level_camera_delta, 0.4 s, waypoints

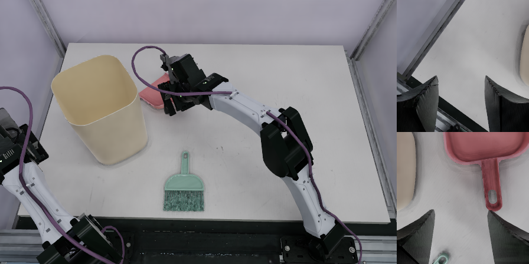R -82 854 595, -49 74 47, 80 16 58, 63. L -461 779 375, -41 72 56, 80 -1 60, 55. Camera 956, -1 87 50, 100 1 0

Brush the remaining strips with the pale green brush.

R532526363437545472516 L500500500500500500499
